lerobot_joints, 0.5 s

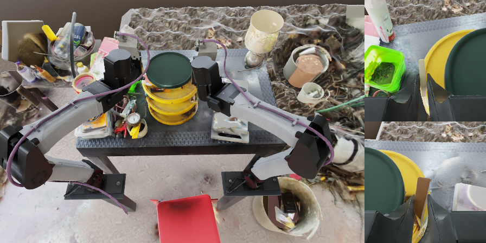R joints 45 78 63 -4 42 13, 357 -101 272, 97 3 -24, 4 -100 0, 16. L joints -35 75 61 -1 -23 -7, 381 125 273, 95 -17 -25, -18 -98 1, 9. Camera -186 -21 847, 48 -2 -87, -2 -100 1
{"right_j1.pos": 45.3, "right_j2.pos": 77.6, "right_j3.pos": 63.0, "right_j4.pos": -4.1, "right_j5.pos": 41.9, "right_j6.pos": 12.7, "right_grip.pos": 18, "left_j1.pos": -34.6, "left_j2.pos": 75.5, "left_j3.pos": 61.1, "left_j4.pos": -1.4, "left_j5.pos": -23.5, "left_j6.pos": -6.8, "left_grip.pos": 10}

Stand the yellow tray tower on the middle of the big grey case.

{"right_j1.pos": 43.9, "right_j2.pos": 76.1, "right_j3.pos": 69.1, "right_j4.pos": -12.4, "right_j5.pos": 39.6, "right_j6.pos": 12.0, "right_grip.pos": 0, "left_j1.pos": -36.5, "left_j2.pos": 77.8, "left_j3.pos": 71.0, "left_j4.pos": -10.1, "left_j5.pos": -25.3, "left_j6.pos": -7.3, "left_grip.pos": 0}
